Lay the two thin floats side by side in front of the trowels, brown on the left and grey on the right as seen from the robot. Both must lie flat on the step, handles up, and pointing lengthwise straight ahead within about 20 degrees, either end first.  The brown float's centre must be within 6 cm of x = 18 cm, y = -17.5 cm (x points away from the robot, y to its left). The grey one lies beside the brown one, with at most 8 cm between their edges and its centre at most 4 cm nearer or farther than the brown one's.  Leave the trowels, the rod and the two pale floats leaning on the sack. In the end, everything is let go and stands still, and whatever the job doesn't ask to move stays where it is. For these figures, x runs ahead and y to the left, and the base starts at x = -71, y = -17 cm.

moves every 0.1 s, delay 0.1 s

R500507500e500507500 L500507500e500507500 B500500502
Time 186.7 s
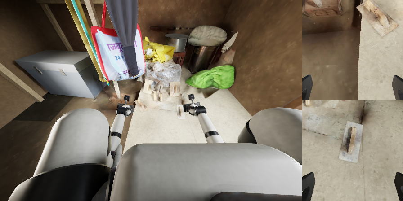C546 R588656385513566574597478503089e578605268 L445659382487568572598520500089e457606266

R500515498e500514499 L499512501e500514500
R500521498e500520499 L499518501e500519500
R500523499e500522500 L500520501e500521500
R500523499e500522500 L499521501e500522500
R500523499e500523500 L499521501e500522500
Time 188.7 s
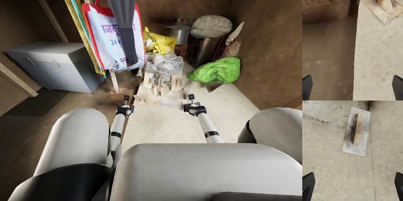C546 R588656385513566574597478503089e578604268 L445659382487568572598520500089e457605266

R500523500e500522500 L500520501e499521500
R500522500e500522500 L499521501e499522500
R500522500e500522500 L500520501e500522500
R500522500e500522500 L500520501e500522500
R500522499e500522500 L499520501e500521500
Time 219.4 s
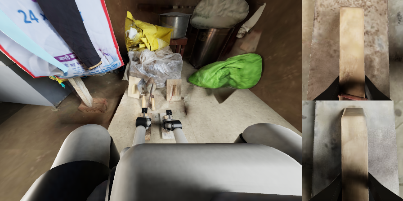C546 R536678353499583556600499503024e551612250 L489671351503585553600499497023e483613247

R495506500 L508503505
R494506500e501501502 L506501506e498500504
R496509498 L510504504
R497507498e500501500 L505500506e497500504
R496508497 L506501505
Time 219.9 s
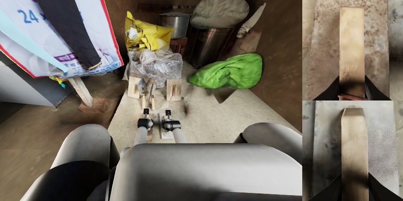C546 R535680353499583556600499503024e551612251 L492675351503585553600499496023e483612247

R497507499 L506503506
R497508499 L505506506
R497507500 L503504506
R497505501 L501502506
R497505500 L499501507
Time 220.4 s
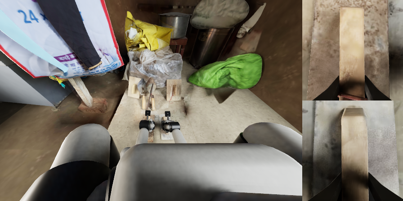C546 R534682353499583556600499503024e551612251 L495679351503585553600499496023e483612248

R497505500 L498502507
R498505500 L498501507
R498504500 L498501506
R498504500 L498501505
R498503500 L497500504
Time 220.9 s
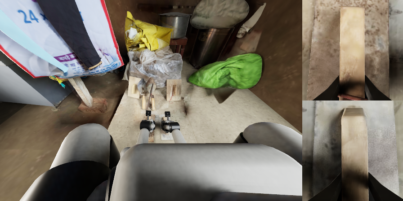C546 R534683353499583556600499503024e551612252 L496680352504584554600499495023e483612249

R498503500 L496500503
R498502500 L496500503
R498502500 L496500503
R498502500 L496500503
R498502500 L497500503
R499502500 L497500502
L497500502
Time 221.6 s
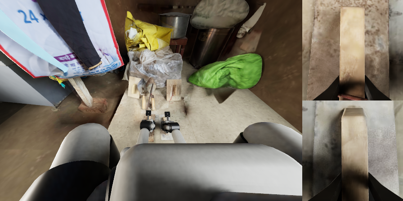C546 R534684353498583556600500503024e551612252 L496680352503584555600499495023e483612249

L497500501
L498500501
hold
R500501500500500500522 L499501501500499500523
R500501500500500500522 L500501500500500500523
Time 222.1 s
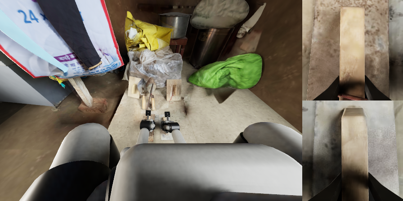C546 R534683353498583556600500503034e551612252 L495679353502583555600500497033e483612249

R500501500500500500518 L501501500500500500520
R500503497 L503502498
R500504496 L502503498
R500504496 L502503498
R500503498 L502502498
R501493501499500500511 L501493502499500500511
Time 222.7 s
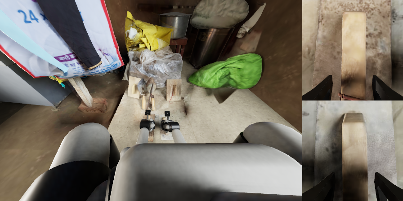C546 R534683354498583556600500503044e551612252 L494679353502583555600500497044e483612250

R501485504499500500511 L500484505500500500511
R505473511501500500506 L498471512502501500506
R506469512 L496464516
R507468514503500500500 L492466516503501500500
R509473512503499500500 L492472513503501499500e502500504
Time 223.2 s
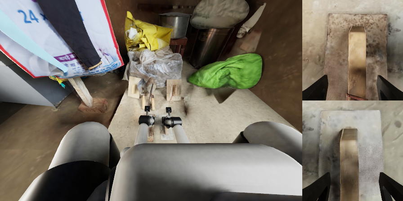C546 R536670359498582558600501503054e551612253 L492667358501583556600501497055e483612252

R511481506e498501500 L490480508502502500500e502501502
R512484505501499500500e495501499 L489483507
R510491505 L494491504
L497496503
R500504497
